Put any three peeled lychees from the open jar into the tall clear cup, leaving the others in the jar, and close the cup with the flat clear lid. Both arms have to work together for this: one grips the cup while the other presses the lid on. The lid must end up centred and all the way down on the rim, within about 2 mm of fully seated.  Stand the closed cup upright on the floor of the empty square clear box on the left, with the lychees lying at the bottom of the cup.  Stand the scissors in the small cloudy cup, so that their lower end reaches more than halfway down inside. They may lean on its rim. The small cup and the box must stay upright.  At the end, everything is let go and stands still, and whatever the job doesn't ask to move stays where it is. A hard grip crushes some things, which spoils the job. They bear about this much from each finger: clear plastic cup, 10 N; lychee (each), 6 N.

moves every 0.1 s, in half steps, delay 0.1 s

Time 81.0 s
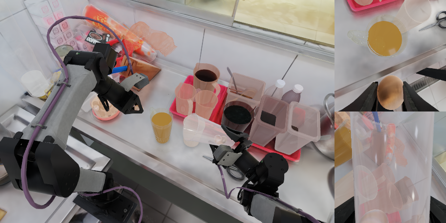C553 R538638332441501580544417533068 L478629348554584512559473424023

L564466471523530484500
L565464469527534482500
L569464464528536481500
L558470472525530483500
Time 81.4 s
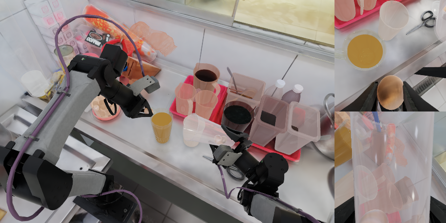C553 R538638332441501580544417533068 L486626343559580511547477414023

L562466468527534482500
L567464468530536480500
L579462457534544478500
L583460452535548477500
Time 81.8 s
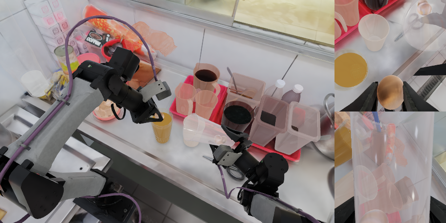C553 R538638332441501580544417533068 L496624336565576506526485405023

L585472465532540479500
L586486475528532481500
L561490491521520484500
L549496508516508487500
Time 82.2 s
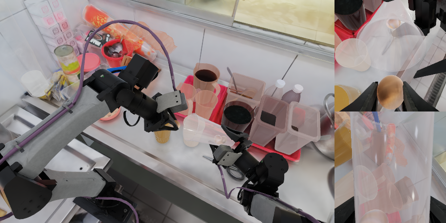C553 R538638332441501580544417533068 L507623329570572500507494400023

L547502516511500487500
L539504514509498491500
L540508511507500492500
L539500514509498491500
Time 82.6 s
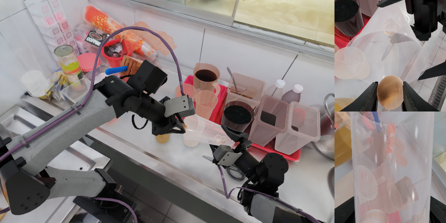C553 R538638332441501580544417533068 L512626329571571501505496400023

L538502512509498491500
L530498509507498492500
L528496510507498492500
L528494510506500490500
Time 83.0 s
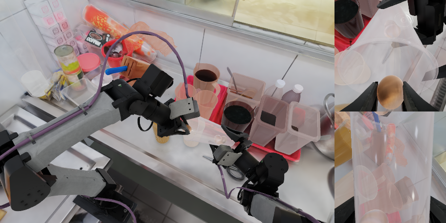C553 R538638332441501580544417533068 L515629330571571502505497400023

L529498508505500493500
L529498508505500493500
L528496506507500492500
L526496507507500492500
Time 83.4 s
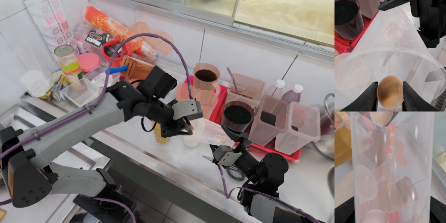C553 R538638332441501580544417533068 L517631330571571502505497400023

L522492507505500493500
L517488507504500491500
L514486506504500491500
L513484504506500490500
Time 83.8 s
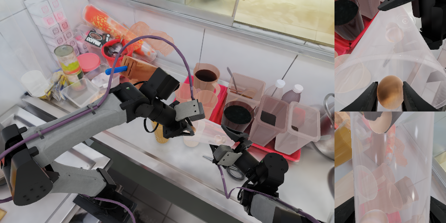C553 R538638332441501580544417533068 L519632330571571502505497400023

L513486504505500493500
L513484502505500493500
L510486502505502493500
L508488503503502494500
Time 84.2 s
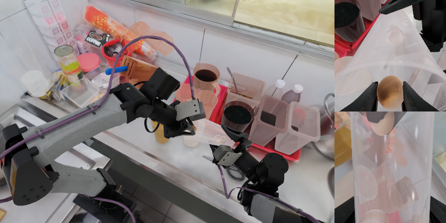C553 R538638332441501580544417533068 L520631331572569503506498400023

L505490502
L502494499
L499496498
L499496498
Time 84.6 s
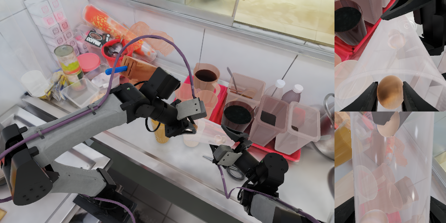C553 R538638332441501580544417533068 L520631331573568504505499400023

L499496498
L500496496
L500496496
hold
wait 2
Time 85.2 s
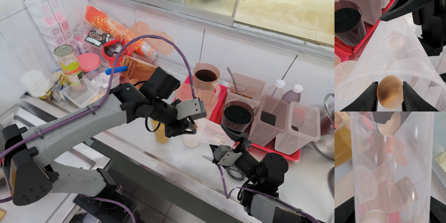C553 R538638332441501580544417533068 L520630331574568503505499400023

hold
hold
L498500501501500502506
L498500501501500502506
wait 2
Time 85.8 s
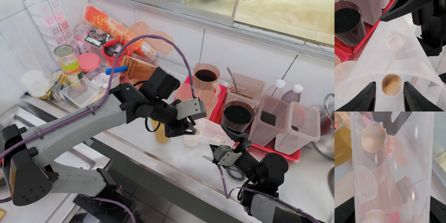C553 R538638332441501580544417533068 L520630331574568503505499400028

hold
hold
L478486500
L455472501
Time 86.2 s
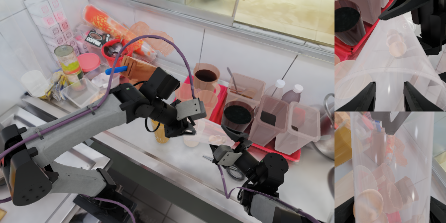C553 R538638332441501580544417533068 L520630331573568503504499400028

L433460497497496495500
L421454491494494488500
L437470483492496488500
R495498498491502514500 L457484477485494483500
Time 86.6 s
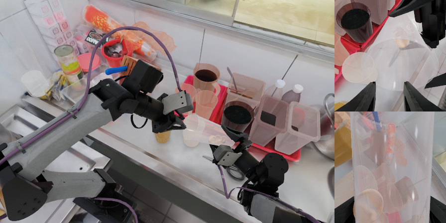C553 R538638332441501580544417533068 L510623332576565508510501401028

R489496497483504529500 L472496476478490475500
R486494494476506540500 L476506481471484470500
R482492491472508546500 L484504486470480464500
R483486493473510548500 L493494490472478458540
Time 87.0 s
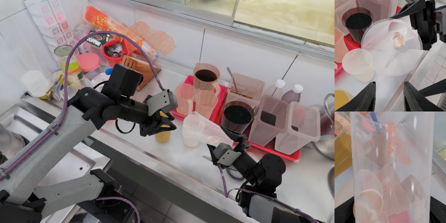C553 R536639332441501581554426540068 L503621329582556510517493402028

R486482494474512550500 L497490495472478456540
R487484496472514551500 L499488498472476456540
R488486495470514551500 L500486500472476456522
R488486495470514551500 L501488502472476456514
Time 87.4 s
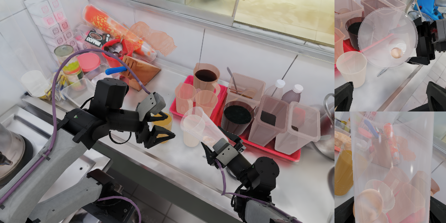C553 R533637331445499583571446546068 L501620327590540515526478406081

R491492496468514551500 L500486504472474456500
R491498496466514552500 L505488509472472456500
R491500496464514552500 L509486513474472455500
R494504497468512543500 L520488521480476465500
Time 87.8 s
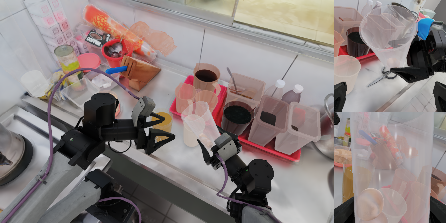C553 R530634330449498586582470548068 L500619325595523523530462413089

R499506498476510535500 L526490529486482478500
R502508499480510526500 L526488534493486486500
R501508497485508519500 L524496533497486490500
R498504496488506515500 L521504527497488495500
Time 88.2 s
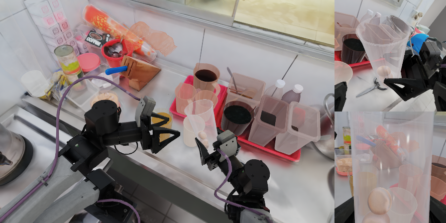C553 R529635330453500588588490547068 L504618326595515526530453417089

R500500496491504514500 L521508523498490496500
R498502496492504511500 L519510524498492496500
R497500495492504511500 L519512524498492496500
R497498495496502509500 L515510519498492496500
